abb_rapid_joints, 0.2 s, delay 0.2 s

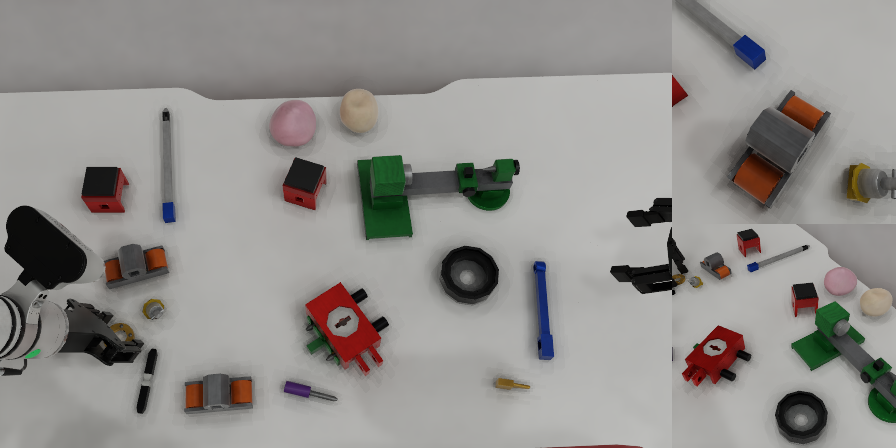R joints 34 50 -161 -72 -9 -42 71, 359 -273 190, 31 60 -74, 89 -45 0, 60. L joints -33 -76 157 66 86 25 -151, 350 286 19, 25 -23 -94, -68 -74 0, 48. Camera 95 37 796, 45 -2 -90, -5 -100 0
T_ROB_R: MoveAbsJ [34.1,49.8,-160.8,-71.9,-9.0,-42.5,71.0], vmax, fine, tool0;
T_ROB_R: g_MoveTo 59.6;
T_ROB_L: MoveAbsJ [-32.9,-76.3,156.9,65.6,86.0,24.7,-151.4], vmax, fine, tool0;
T_ROB_L: g_MoveTo 47.9;

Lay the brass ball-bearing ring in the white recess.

T_ROB_R: g_MoveTo 60.0;
T_ROB_L: MoveAbsJ [-32.1,-77.0,154.6,65.5,88.4,26.3,-152.3], vmax, fine, tool0;
T_ROB_L: g_MoveTo 34.2;
